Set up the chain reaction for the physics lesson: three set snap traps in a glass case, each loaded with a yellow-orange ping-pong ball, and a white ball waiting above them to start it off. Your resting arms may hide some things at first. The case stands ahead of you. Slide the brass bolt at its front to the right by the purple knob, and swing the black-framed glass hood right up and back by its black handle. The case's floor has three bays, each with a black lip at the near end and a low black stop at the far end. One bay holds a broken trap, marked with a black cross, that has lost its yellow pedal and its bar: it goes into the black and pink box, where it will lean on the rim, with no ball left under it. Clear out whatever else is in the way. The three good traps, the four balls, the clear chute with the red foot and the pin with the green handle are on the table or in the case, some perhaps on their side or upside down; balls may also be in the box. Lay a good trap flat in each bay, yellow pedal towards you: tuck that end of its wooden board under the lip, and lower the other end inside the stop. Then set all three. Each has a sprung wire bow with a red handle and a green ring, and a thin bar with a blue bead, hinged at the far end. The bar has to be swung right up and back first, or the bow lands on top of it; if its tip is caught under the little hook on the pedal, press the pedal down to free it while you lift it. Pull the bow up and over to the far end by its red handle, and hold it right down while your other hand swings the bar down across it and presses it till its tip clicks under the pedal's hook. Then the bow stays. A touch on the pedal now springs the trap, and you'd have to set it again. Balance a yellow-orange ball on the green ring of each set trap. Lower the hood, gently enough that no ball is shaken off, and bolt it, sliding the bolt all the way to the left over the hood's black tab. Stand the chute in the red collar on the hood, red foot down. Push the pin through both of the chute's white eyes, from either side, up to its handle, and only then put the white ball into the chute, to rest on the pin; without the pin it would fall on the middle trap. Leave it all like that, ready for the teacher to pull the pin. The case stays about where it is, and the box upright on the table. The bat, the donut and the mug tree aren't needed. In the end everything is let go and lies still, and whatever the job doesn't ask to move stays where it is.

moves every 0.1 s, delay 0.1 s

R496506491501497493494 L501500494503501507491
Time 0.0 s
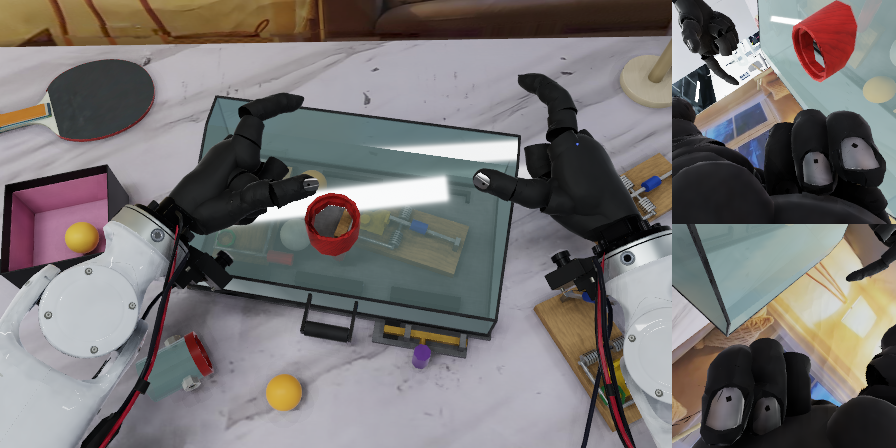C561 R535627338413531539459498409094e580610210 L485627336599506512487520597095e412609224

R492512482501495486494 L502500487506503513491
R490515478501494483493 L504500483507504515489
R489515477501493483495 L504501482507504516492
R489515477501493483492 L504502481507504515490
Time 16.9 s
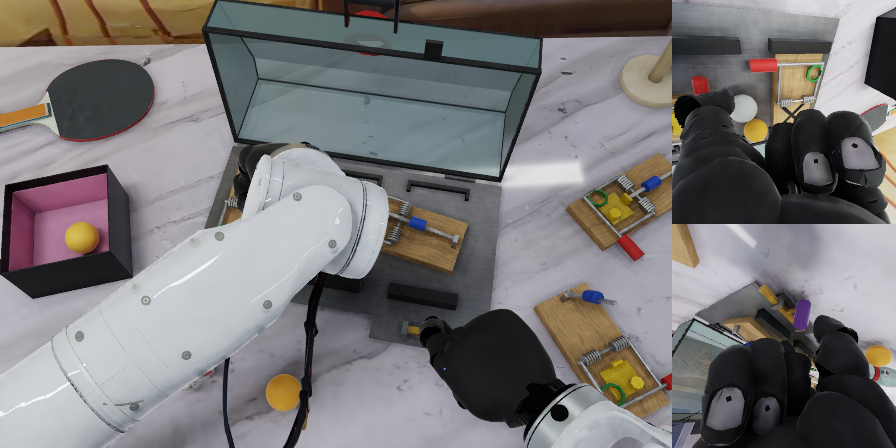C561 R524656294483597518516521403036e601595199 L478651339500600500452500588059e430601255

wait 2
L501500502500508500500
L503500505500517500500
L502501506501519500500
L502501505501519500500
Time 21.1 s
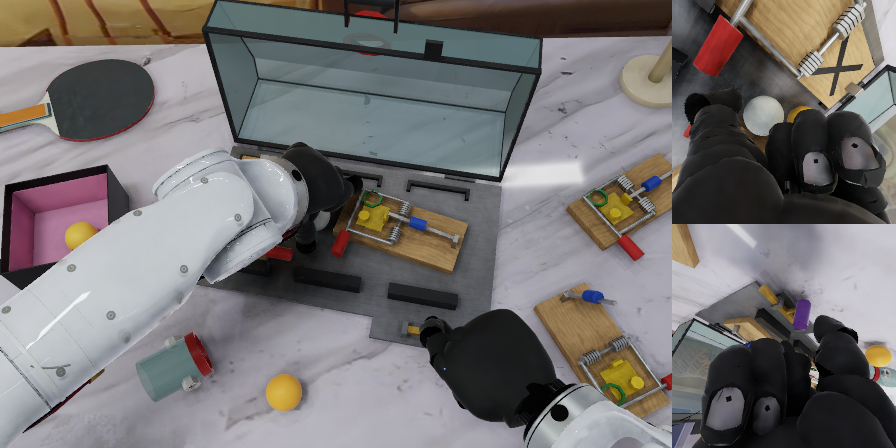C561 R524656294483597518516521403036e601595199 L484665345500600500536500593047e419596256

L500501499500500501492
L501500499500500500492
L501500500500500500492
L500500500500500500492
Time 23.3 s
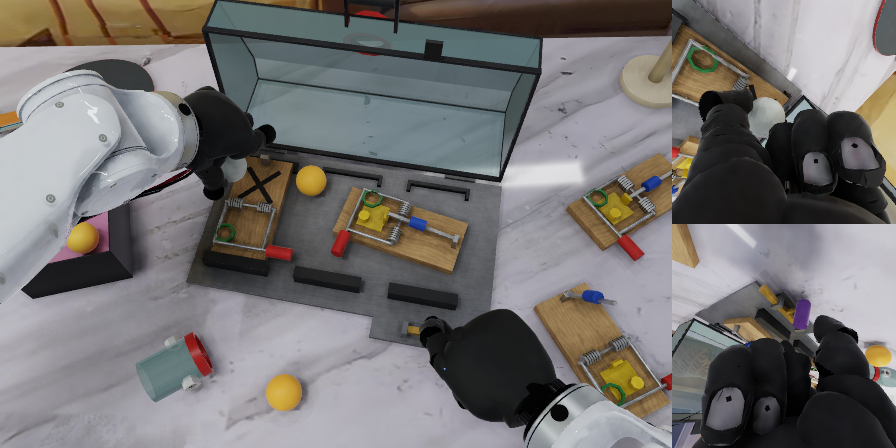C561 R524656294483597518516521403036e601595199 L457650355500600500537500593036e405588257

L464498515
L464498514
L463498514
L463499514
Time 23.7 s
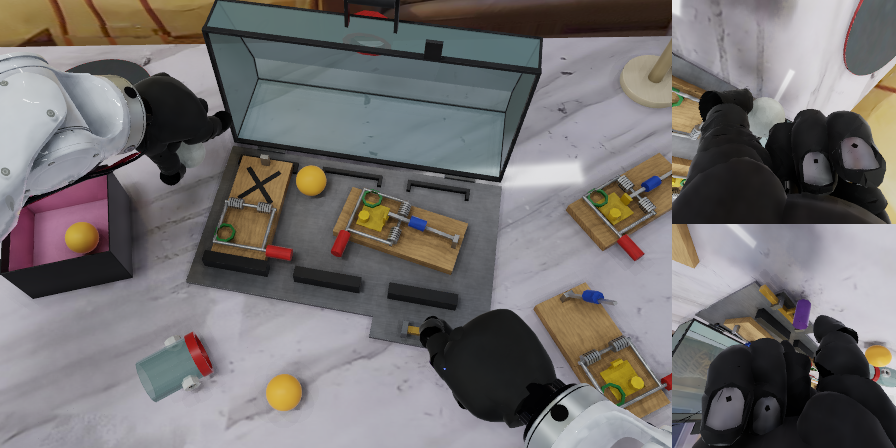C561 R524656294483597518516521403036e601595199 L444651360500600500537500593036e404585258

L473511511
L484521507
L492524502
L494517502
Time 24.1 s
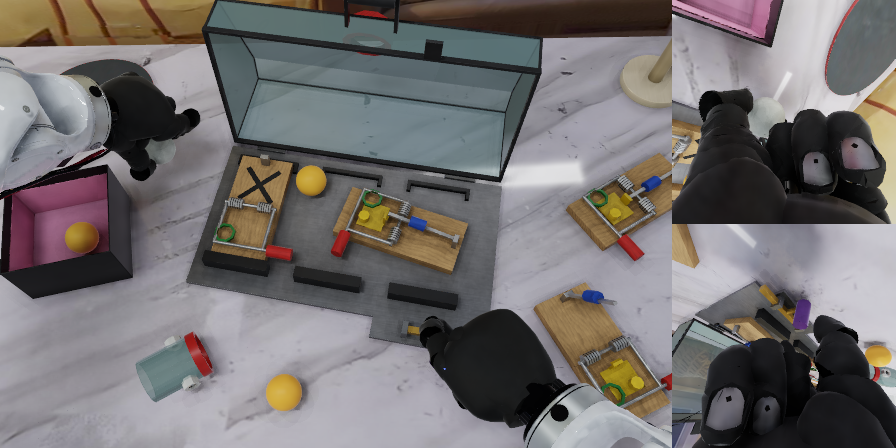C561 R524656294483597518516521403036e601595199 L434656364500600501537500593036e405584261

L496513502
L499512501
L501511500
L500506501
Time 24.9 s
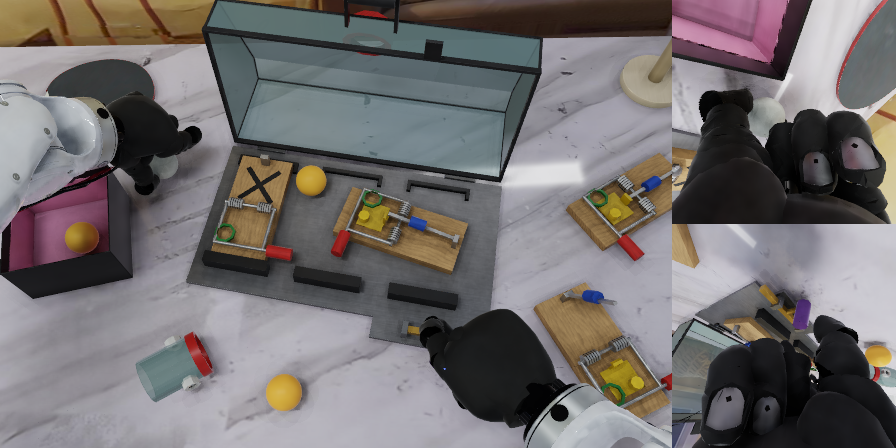C561 R524656294483597518516521403036e601595199 L433664365500600500536500593036e410585263

L500506501
L500503501
hold
hold
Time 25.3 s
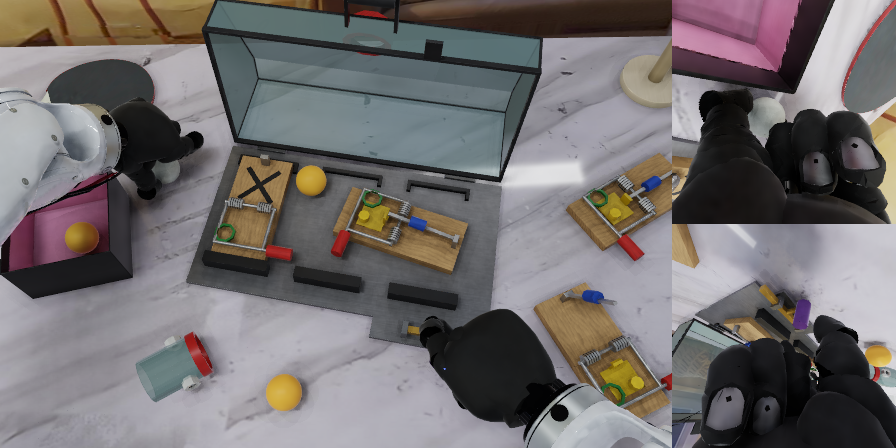C561 R524656294483597518516521403036e600595199 L433667365500600500536500593036e411585263

hold
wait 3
R492499512499502499505 L500500500500500500527
R484499525498504498505 L500500500500500500527
R479495530498504499500 L500500500500500500512
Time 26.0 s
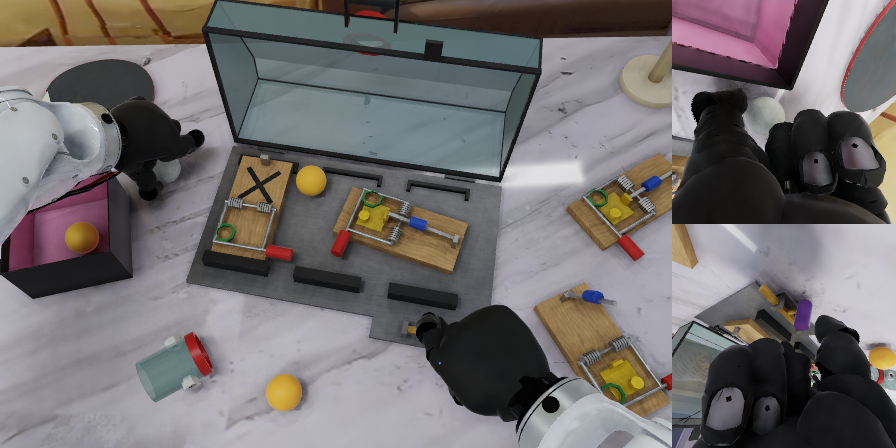C561 R522656297485597516514518403038e598598201 L433666365500600500536500593049e411585263

R479495531498505499505 L500491500
R479496532498505499500 L500482500
R480496531499505499500 L500479500
R481496531499505498500 L500480499
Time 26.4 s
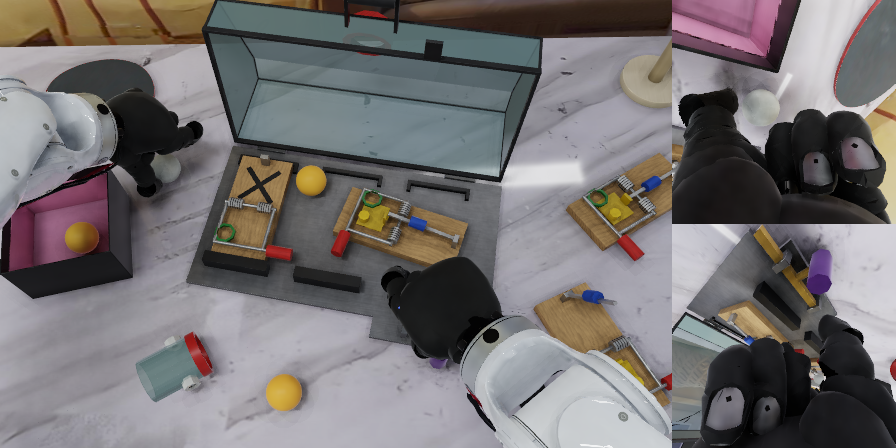C561 R515655309488598513507514401042e587606211 L433662365500600500536500593055e409584263

R479496531498505498500 L500480499
R479496530498504499500 L500480499
R480496531498504499507 L500488499
R480497532498505498507 L500496499
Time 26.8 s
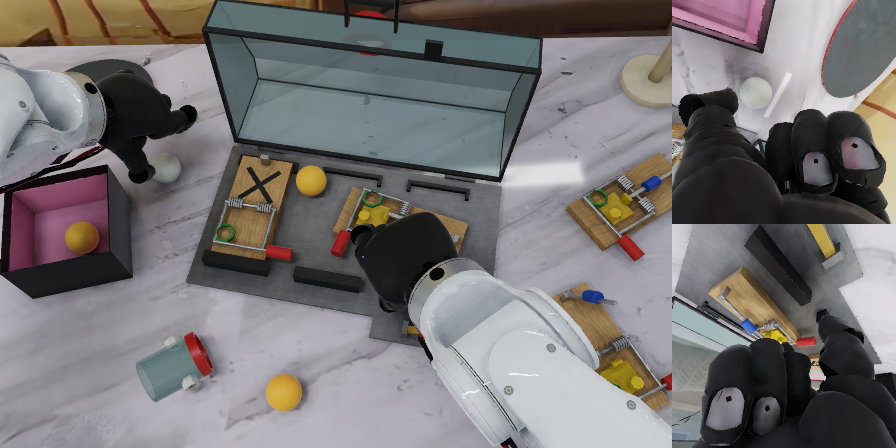C561 R507655321491599510501511401044e576610222 L433654365500600500536500593055e405583261

R480496531498505498500
R480496530498505498505
R480497531498505498505
R480496530498505499500
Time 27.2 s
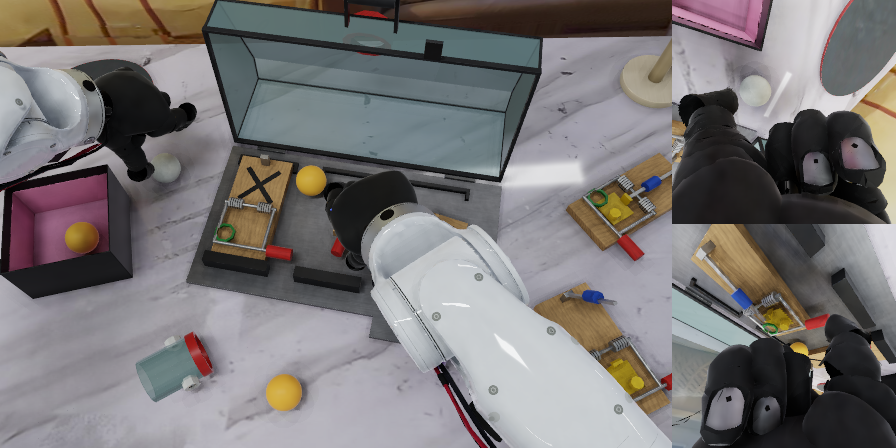C561 R499654333495600507494507400051e564610234 L433654365500600500536500593055e404583261

R481496530498505498505
R481497530497505498505
R482497528498504498500
R490497518499503499500
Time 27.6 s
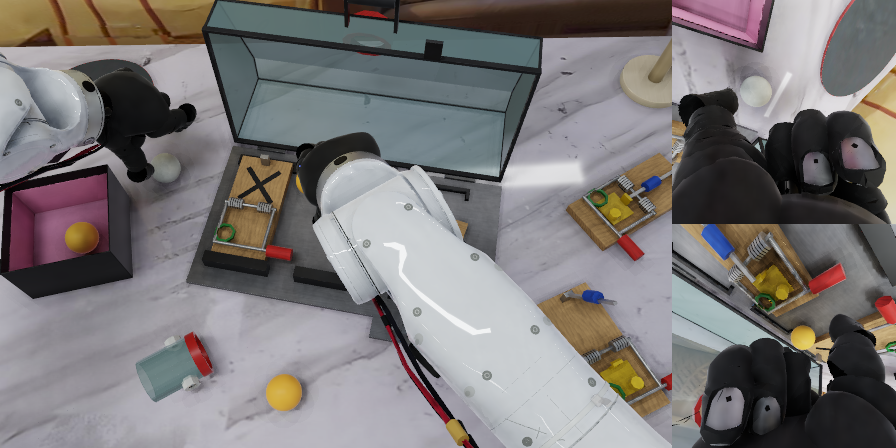C561 R492653344497600504487503401055e551607245 L433654365500600500536500593055e404583261

R492498515499502499500
R492499515499503499500
R491497515499503499500
R493498512
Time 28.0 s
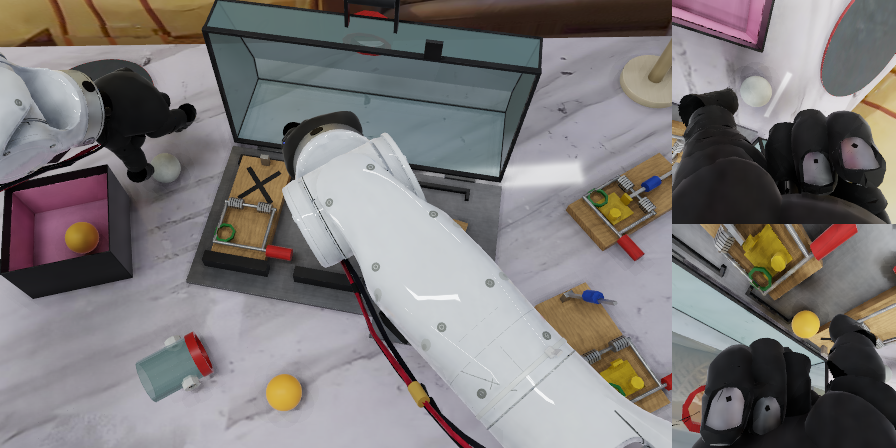C561 R488653350499600502484501401055e544602251 L433654365500600500536500593055e404583261

R495498510
R496499508499501499500
R496499507
R496498507500502500500
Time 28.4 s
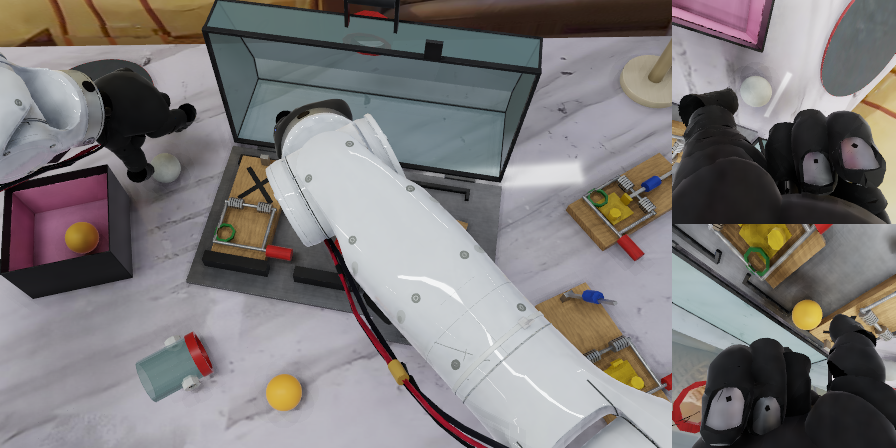C561 R486653354500600501482501402055e540599255 L433654365500600500536500593055e404583261

R497499507
R497499506499501500500
R498499504
R499499502
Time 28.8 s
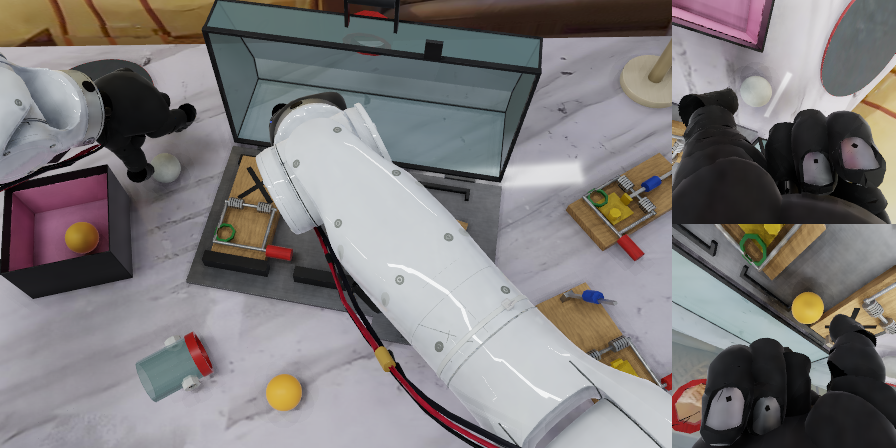C561 R485653356500600500480500402055e537596257 L433654365500600500536500593055e404583261

hold
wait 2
R501511500
R501520500
R503523498
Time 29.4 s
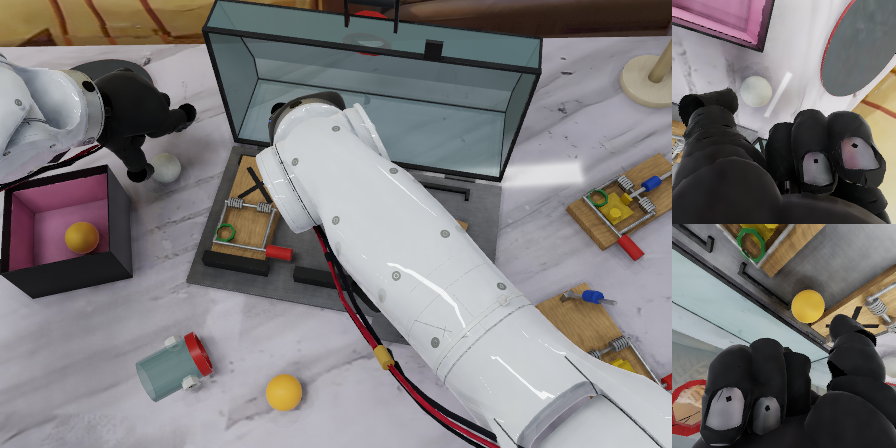C561 R485655357500600500480500402055e536596257 L433654365500600500536500593055e404583261

R502516498
R501512498
R499511499
R500511499
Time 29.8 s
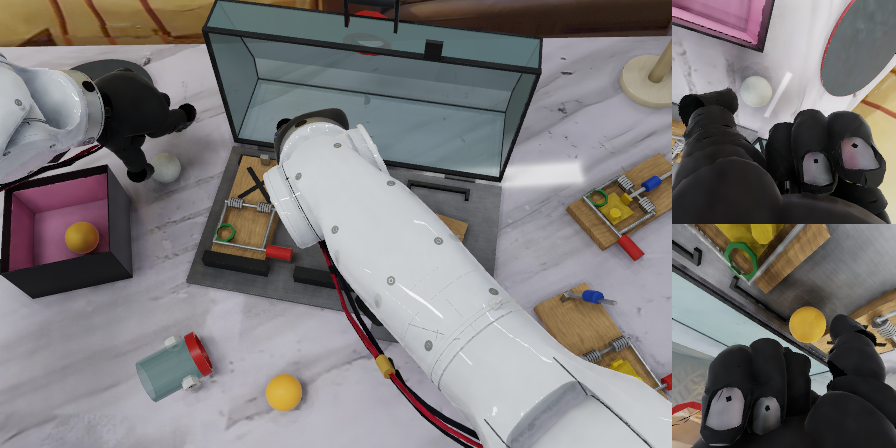C561 R485661357500600500480500402055e535596257 L433654365500600500536500593055e404583261

R500509500
R500507500
R500505500
R500505500
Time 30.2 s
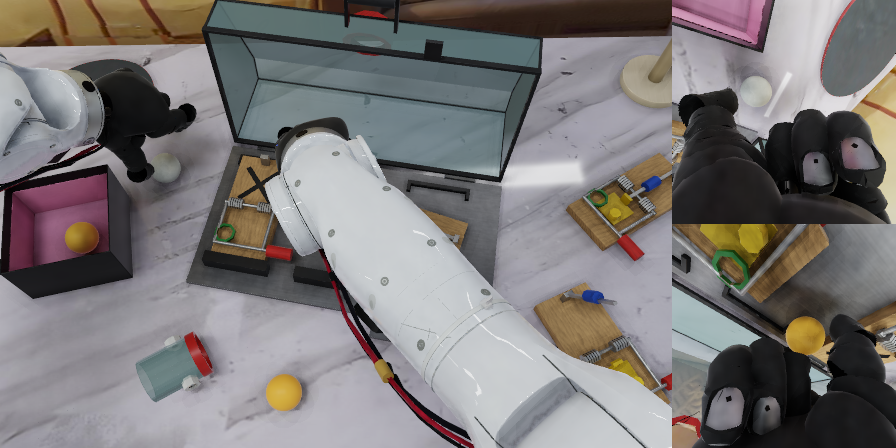C561 R485665356500600500480500402055e533595257 L433654365500600500536500593055e404583261

R500506500
R500504500500500500495
R500501500500500500495
R499499500500500500492
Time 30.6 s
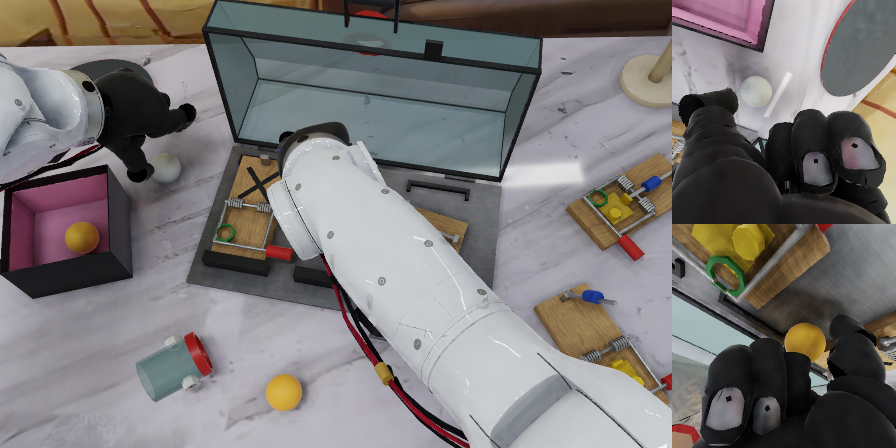C561 R485667356500600500480500402055e532594257 L433654365500600500536500593055e404583261

R499499500500500500492
R499499500500500500492
R500500500500500500492
R500500500500500500492
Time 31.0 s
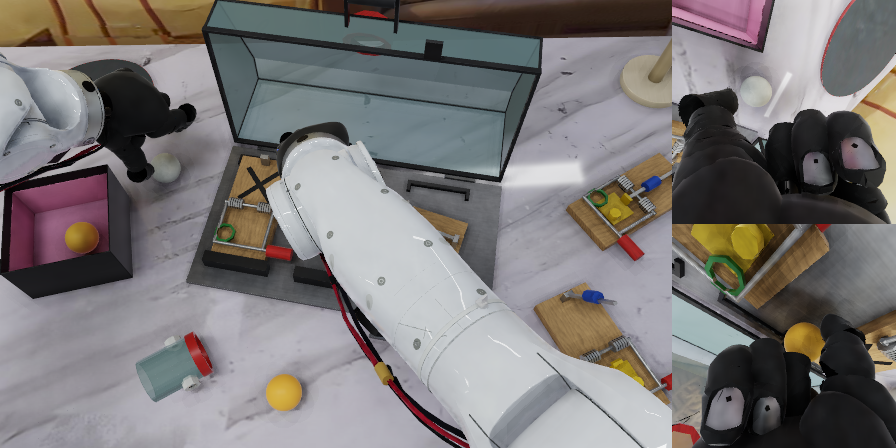C561 R485667356500600500480500402041e532594257 L433654365500600500536500593055e404583261

R500500500500500500492
R500500500500500500492
R500500500500500500492
R500500500500500500495
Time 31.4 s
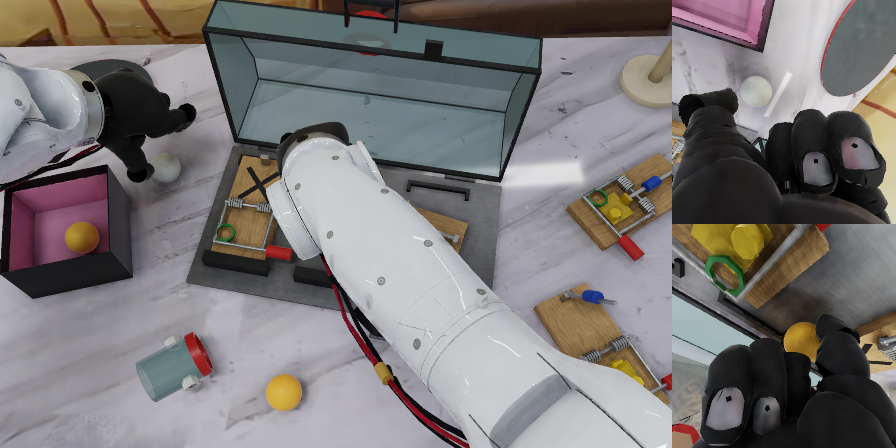C561 R485667356500600500480500402037e532594257 L433654365500600500536500593055e404583261

R500500500500500500495
R500500500500500500506
hold
hold
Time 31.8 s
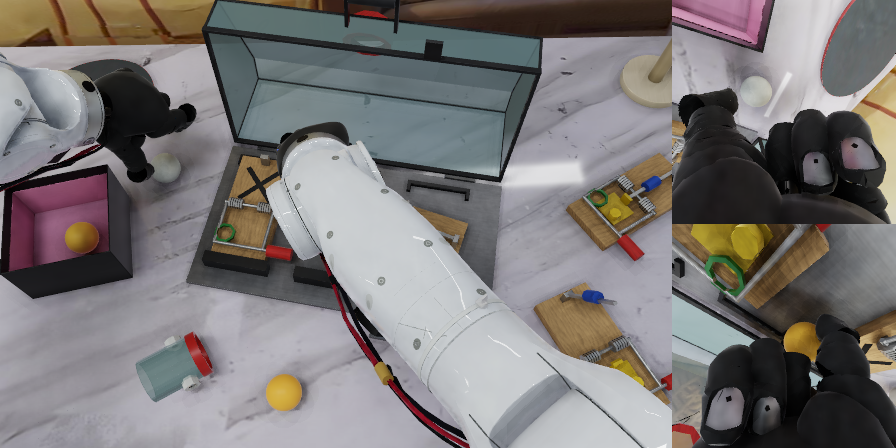C561 R485667356500600500480500402036e533595257 L433654365500600500536500593055e404583261

hold
R501482496
R503464491
R505466482
R507479472
R508488466
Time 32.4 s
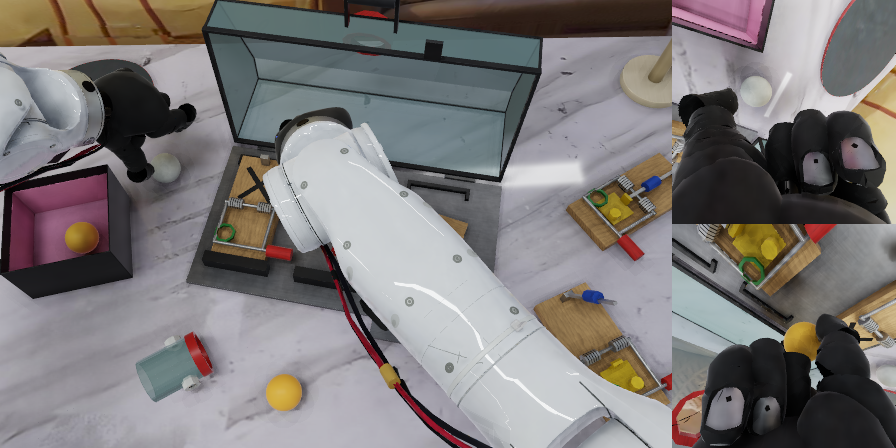C561 R487655351500600499480499402036e541600253 L433654365500600500536500593055e404583261

R508492465
R509495464
R510498463
R510500463
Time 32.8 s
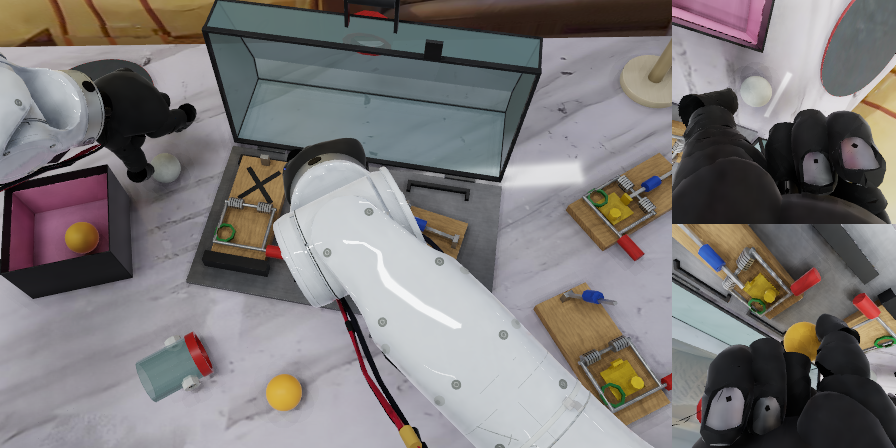C561 R490651337500600500480500402036e550607244 L433654365500600500536500593055e404583261

R510501463
R510503462
R510502462
R510502462
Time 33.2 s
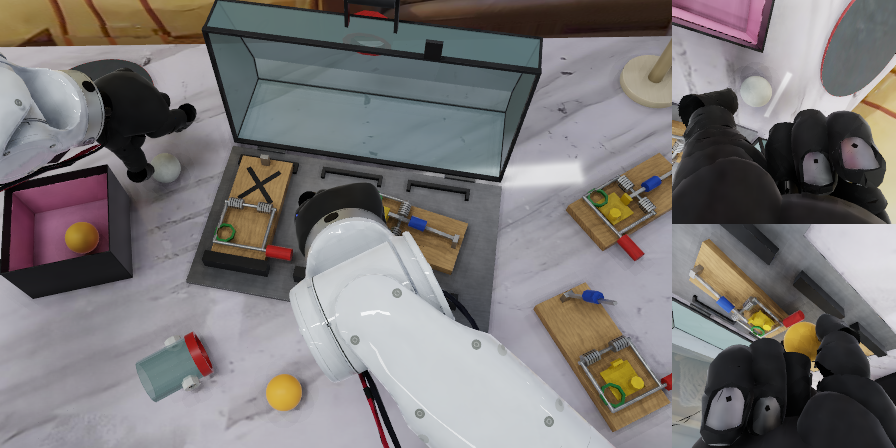C561 R494651323500600500480500402036e558611234 L433654365500600500536500593055e404583261

R510502462
R510506462
R510509463
R510510463
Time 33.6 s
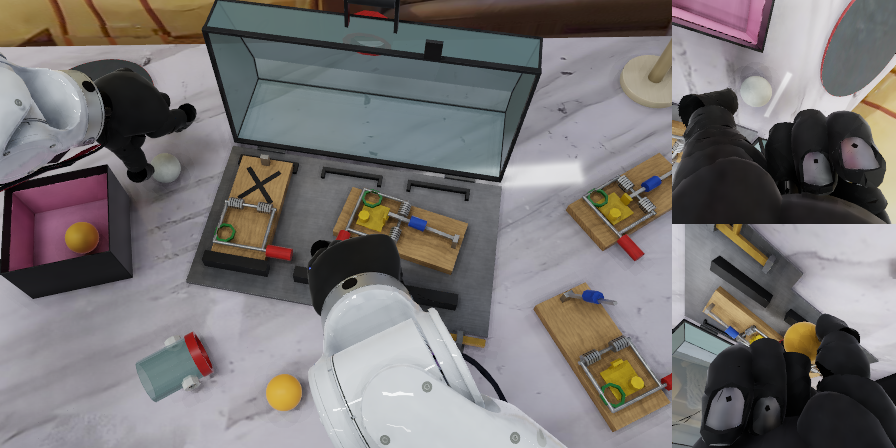C561 R497652309500600500480500402036e565613224 L433654365500600500536500593055e404583261

R509514465
R508518469
R507519473
R506515479
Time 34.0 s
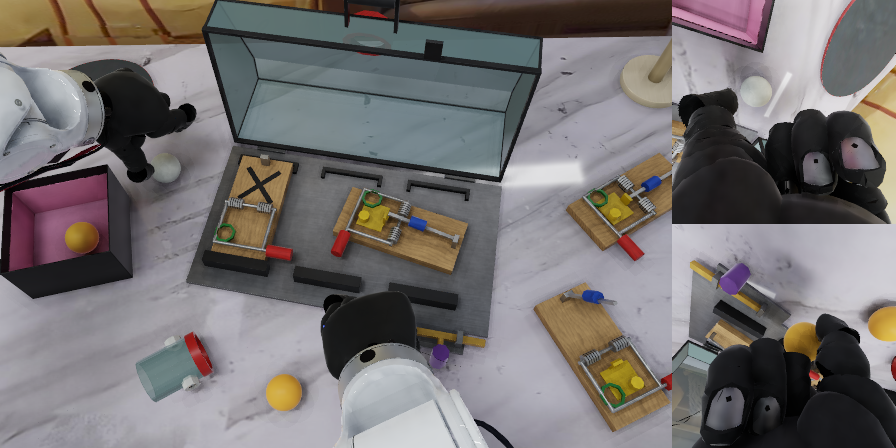C561 R500657296500600500480500402036e570613214 L433654365500600500536500593055e404583261

R504514486
R503514492
R503514494
R502510496
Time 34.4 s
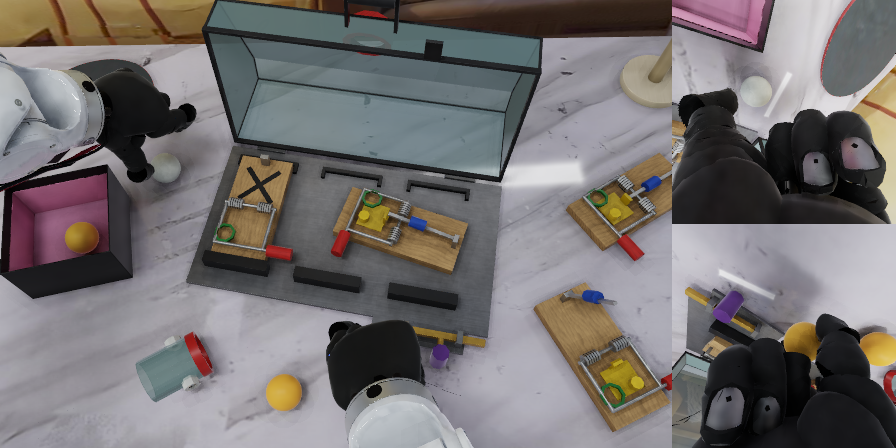C561 R501662292499600500480500402036e572613210 L433654365500600500536500593055e404583261

R501509497
R501509498
R501509498
R500509499
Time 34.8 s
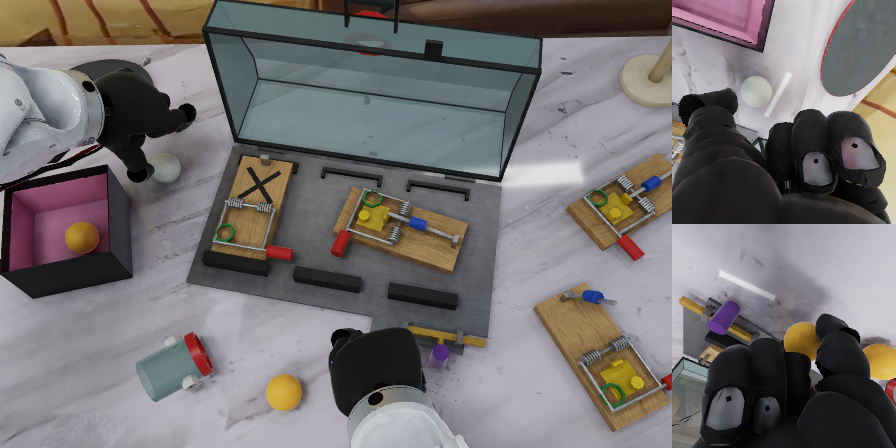C561 R502665291500600500480500402036e572613209 L433654365500600500536500593055e404583261

R500509499
R501506498
R501503498
hold
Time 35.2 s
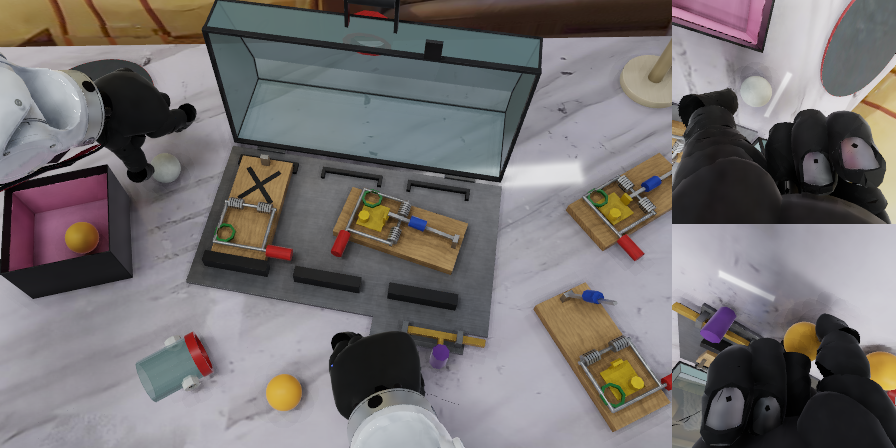C561 R502667291500600500480500402036e572613209 L433654365500600500536500593055e404583261

hold
R500501499500500500526 L506499497503508501500
R500501499500500500526 L512498493505516503500
R500488500500500500512 L515499490505518504505
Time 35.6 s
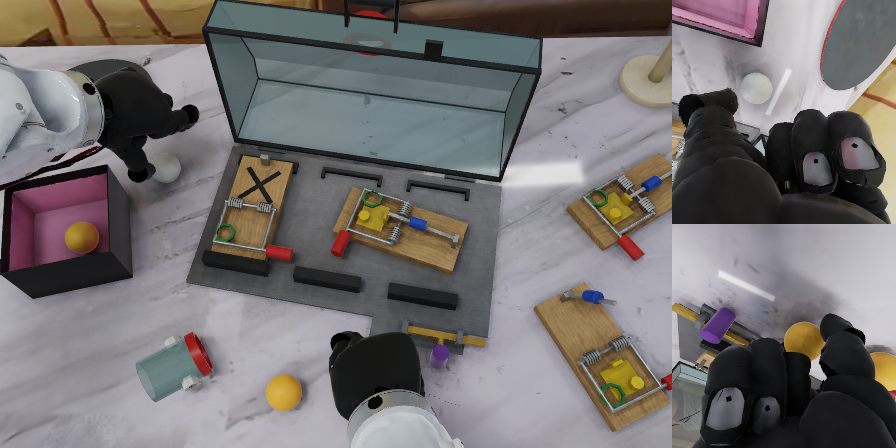C561 R502667291500600500480500402048e572613209 L435653364499600503544497590055e403582260

R500476500 L515498490505518504505
R499467502 L515497491506519503505
R500466503 L515497491506519503500
R500479503 L514497491505518504500
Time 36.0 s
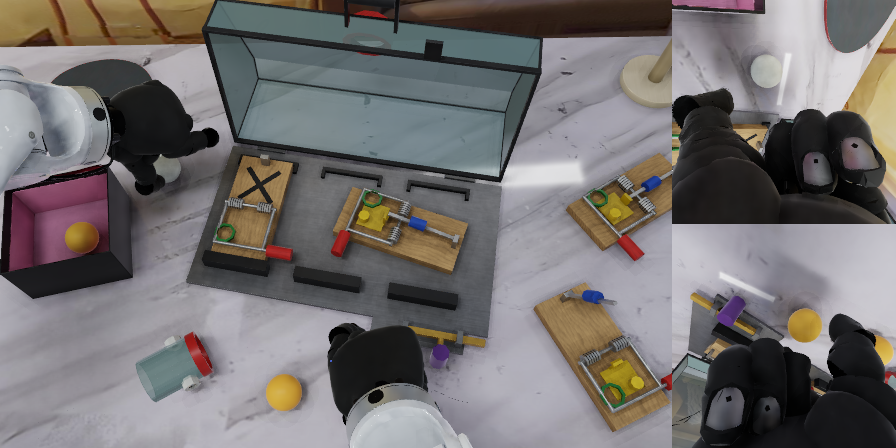C561 R502659290500600499480499402054e573613209 L441652360496599513566493574061e400581259

R500492503 L515496492505518504500
L515496492506518503500
L515496492506518503500
L515497491506519504506
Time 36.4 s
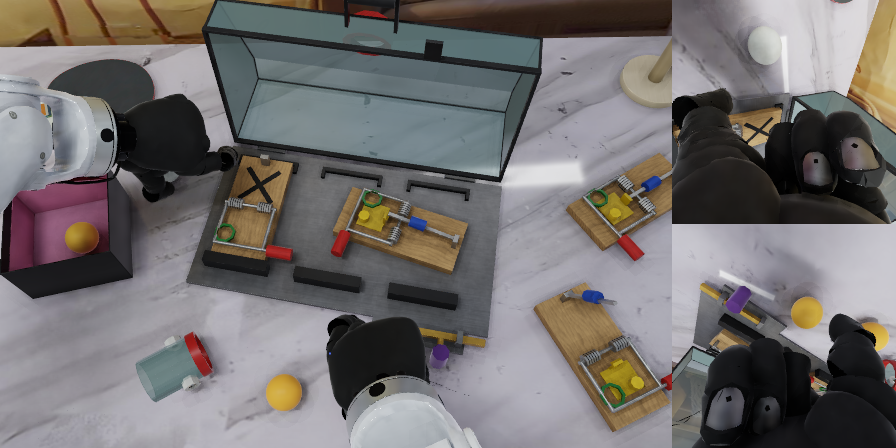C561 R502655291499600499480499402054e573613210 L447651356496598522584492554061e399578260

L515496492506519503506
L515496492506518503505
L514496493506518504500
L515496492505518504500
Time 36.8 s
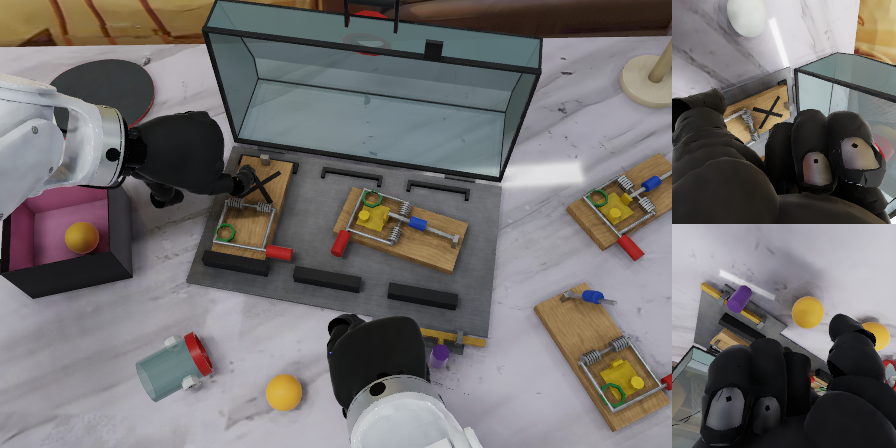C561 R502655291500600500480500402054e573613210 L453650352498595531596492528068e399576261

L516496492505518503500
L510497496504511502500
L507498497503509502505
L509498495504512502505
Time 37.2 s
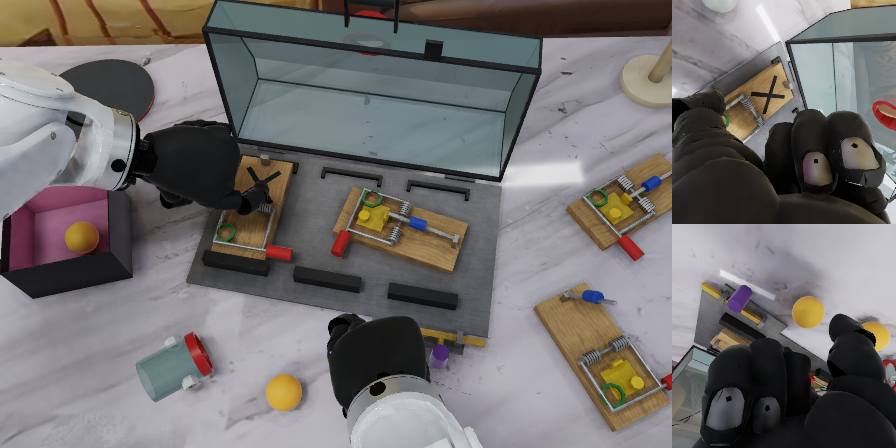C561 R502655291500600500480500402054e573613210 L458649349502593537600495507069e400573263

L510497496504512502500
L505498498502506501500
L505498499501505501500
L506499497502507501500
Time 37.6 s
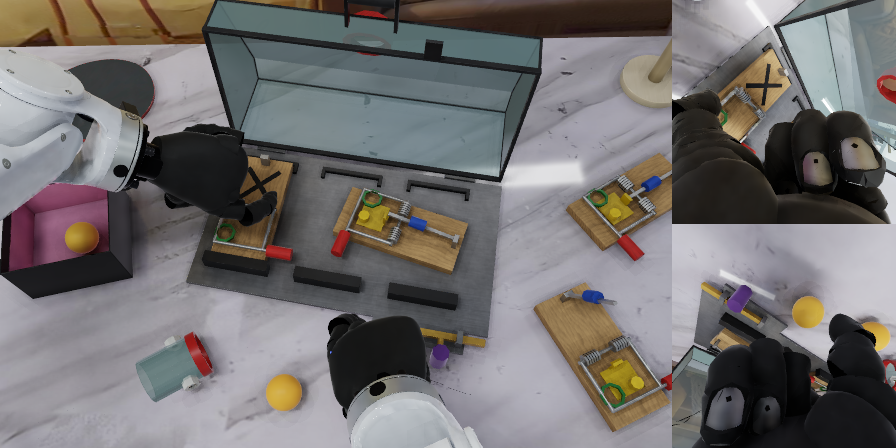C561 R502655291500600500480500402054e573613210 L461649347505591540600497494072e400572265

L507498497503508501500
L506499497502507502500
L507498497502507502500
L505498499502505501500
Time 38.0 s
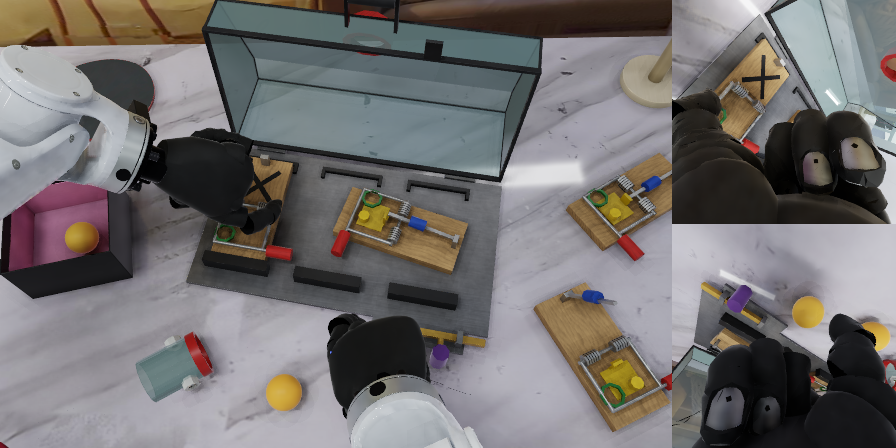C561 R502655291500600500480500402054e573613210 L463648346507590543599500484072e401571266

L502499500
hold
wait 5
L501511503
L502520506500501500500
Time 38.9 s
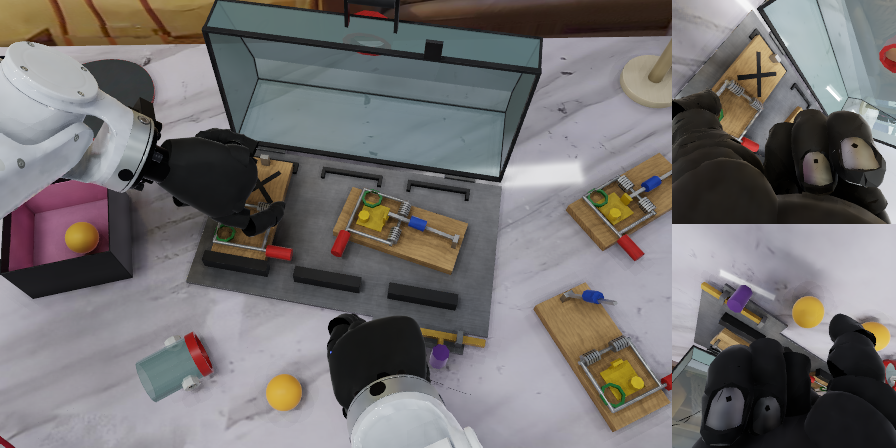C561 R502655291500600500480500402055e573613210 L464648346508589544598500481072e402571267

L502521504
L501518503
L500515502499501500500
L500514501
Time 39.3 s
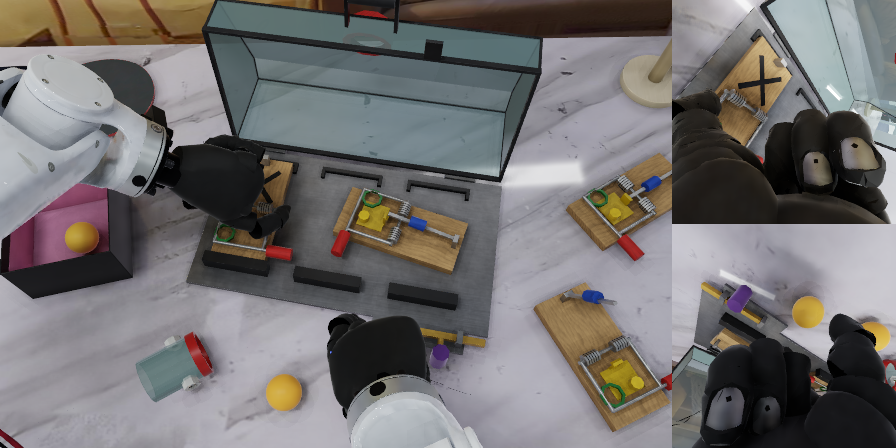C561 R502655291500600500480500402055e573613210 L465655348509589544598500480072e408574269

L500512502
L500507500
L500506499
L500508500
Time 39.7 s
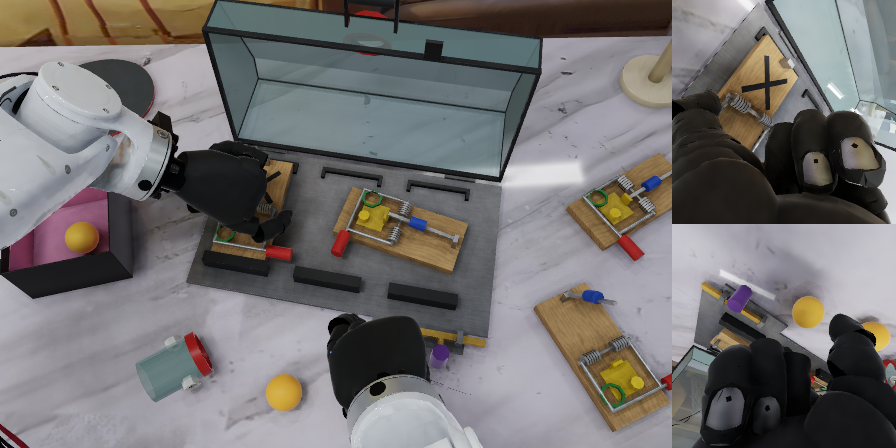C561 R502655291500600500480500402055e573613210 L465659349509590543598500479072e413576270

L500510500
L500509499
L500507499
L500504499
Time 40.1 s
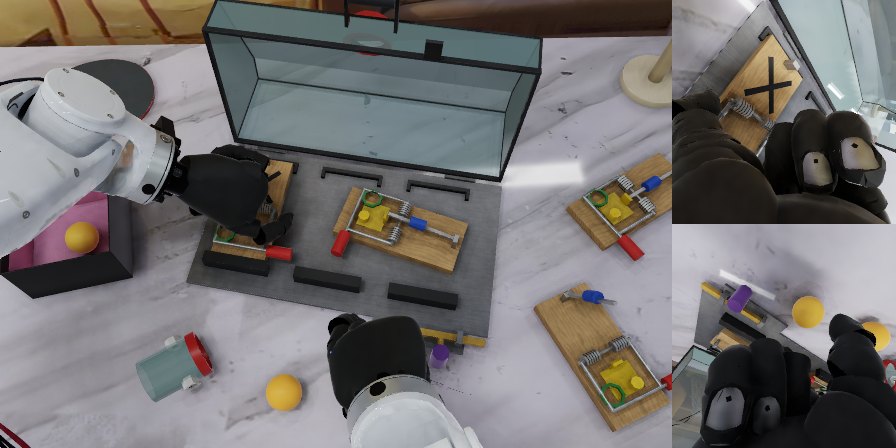C561 R502655291500600500480500402055e573613210 L465661350509590543598500479072e415577271

L500503499
L500502499500500500460
L500502499500500500460
L500501499500500500460
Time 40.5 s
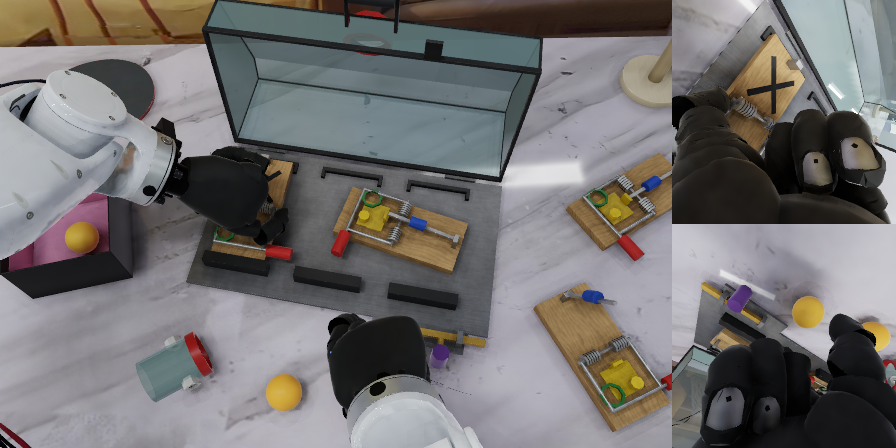C561 R502655291500600500480500402055e573613210 L465662350509590543598500479063e416577271

L500501499500500500460
L500501499500500500460
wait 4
L500497498504500499490
L500493496509500498490
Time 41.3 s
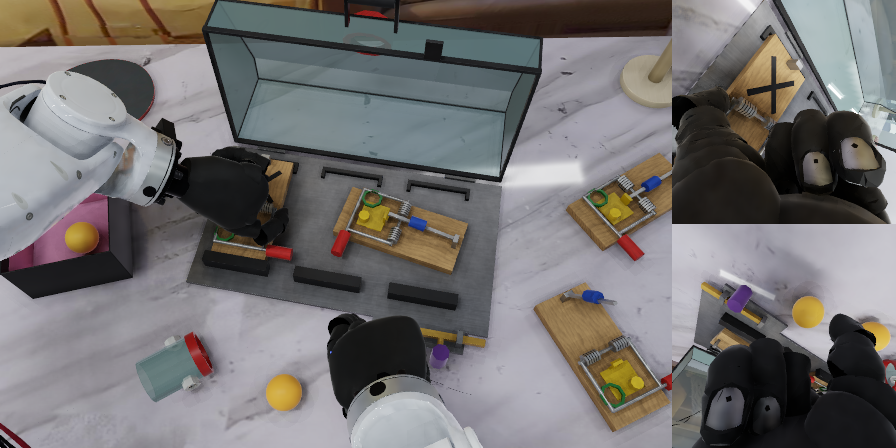C561 R502655291500600500480500402055e573613210 L465662349509589544598500479063e415577270

L500492499508500498490
L501493503506500499490
L502487508504500499490
L502481510
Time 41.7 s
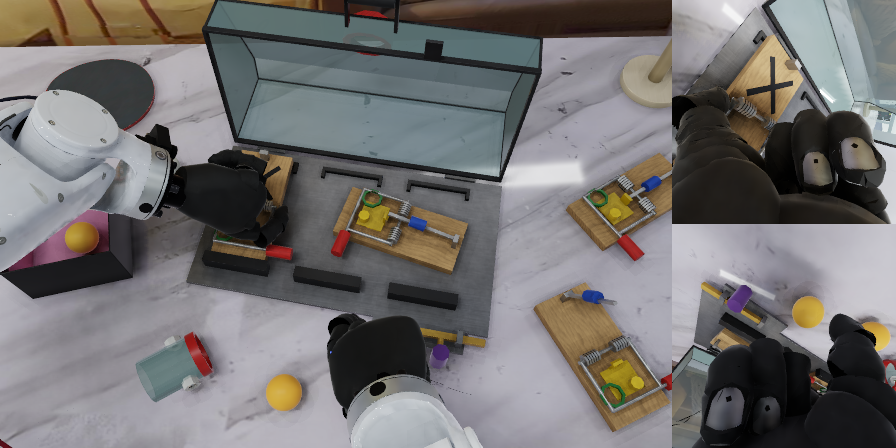C561 R502655291500600500480500402055e573613210 L465660349511584553598501479063e408576267

L501462509
L501446506
L491448494501502500490
L482457482500503500490
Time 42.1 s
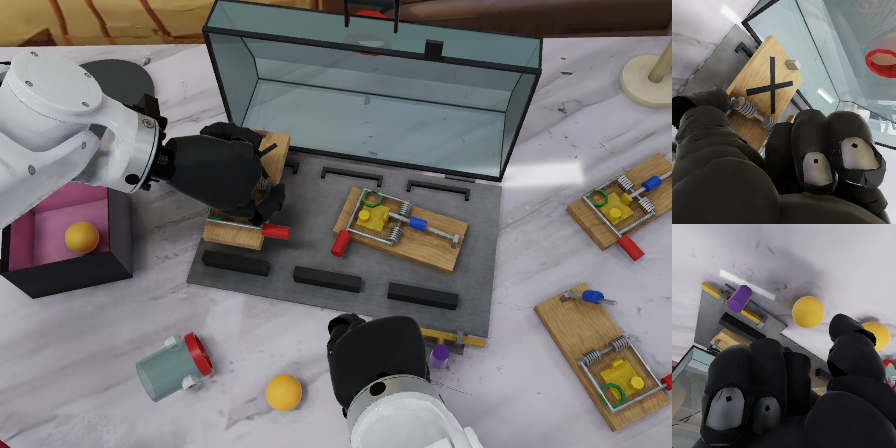C561 R502655291500600500480500402055e573613210 L465646350511584552598500479063e402571266

L476476475
L476488475500502500490
L477496474499503500490
L477498473498503500490
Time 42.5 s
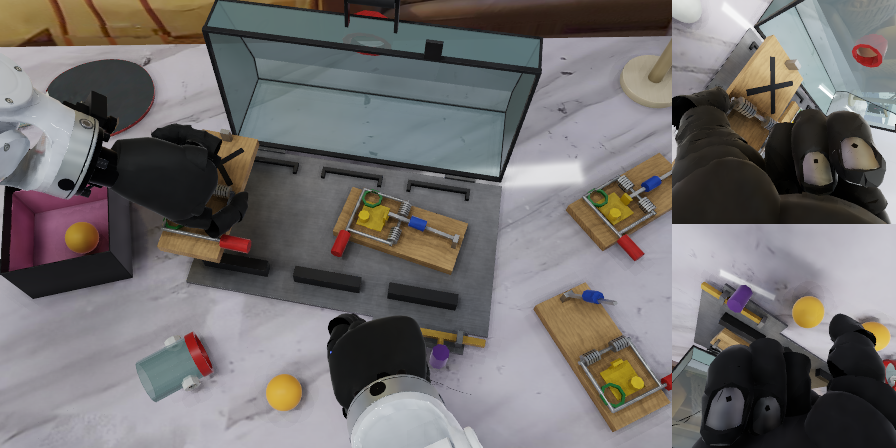C561 R502655291500600500480500402055e573613210 L455638340512585551597501476063e390565258

L476499473
L476498473499502501490
L476498473499503501490
L477498473499502500490
